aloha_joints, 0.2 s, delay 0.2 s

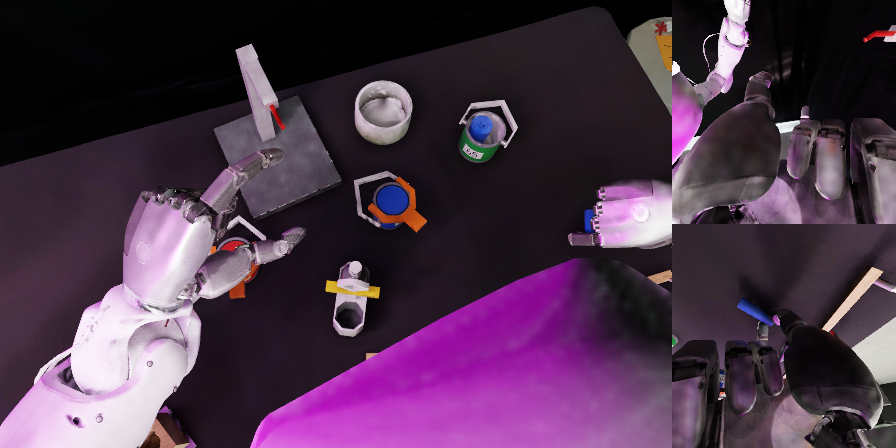R joints 108 -76 -63 96 -145 -36 16, 308 -354 16, 18 -4 -98, -50 -87 -5, 11, tips -38 -86 191, -35 -107 195, -24 -81 96, -2 -80 89, 17 -88 80. L joints 45 -67 21 112 -89 -47 22, 401 78 282, 27 -92 -27, 74 1 68, 72, tips -50 59 189, -52 147 194, -24 86 93, -4 87 86, 15 92 76. Camera 187 88 795, 31 -10 -94, -31 -95 0
[0.790, -1.163, 0.366, 1.947, -1.558, -0.819, 0.381, 0.77, -0.050, 0.059, 0.189, -0.052, 0.147, 0.194, -0.024, 0.086, 0.093, -0.004, 0.087, 0.086, 0.015, 0.092, 0.076, 1.882, -1.331, -1.103, 1.668, -2.532, -0.636, 0.278, 0.11, -0.038, -0.086, 0.191, -0.035, -0.107, 0.195, -0.024, -0.081, 0.096, -0.002, -0.080, 0.089, 0.017, -0.088, 0.080]

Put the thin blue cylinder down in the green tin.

[0.790, -1.163, 0.366, 1.947, -1.558, -0.819, 0.381, 0.79, -0.050, 0.059, 0.189, -0.052, 0.147, 0.195, -0.024, 0.086, 0.093, -0.004, 0.087, 0.086, 0.015, 0.092, 0.076, 1.896, -1.377, -1.085, 1.641, -2.244, -0.705, 0.344, 0.00, -0.038, -0.086, 0.191, -0.035, -0.107, 0.195, -0.024, -0.081, 0.096, -0.002, -0.080, 0.089, 0.017, -0.088, 0.080]
